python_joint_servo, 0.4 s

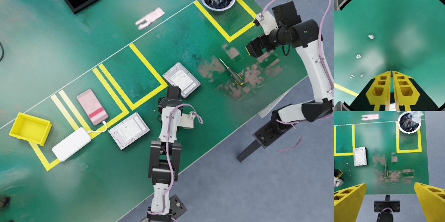R joints -13 77 97 -84 -7 -10, 270 -353 300, 46 2 -89, -1 -100 -3, 94. L joints -43 118 83 -56 -3 82, 278 58 18, 2 4 -100, -81 59 0, 4. Camera -20 297 1413, 24 -18 -95, -60 -80 0
right.servo_j([-0.227, 1.336, 1.701, -1.472, -0.119, -0.180])
right.gripper.move(0.094)
left.servo_j([-0.755, 2.055, 1.447, -0.974, -0.047, 1.438])
left.gripper.move(0.004)

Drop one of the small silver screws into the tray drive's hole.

left.servo_j([-0.757, 1.950, 1.428, -0.945, -0.055, 1.396])
left.gripper.move(0.000)
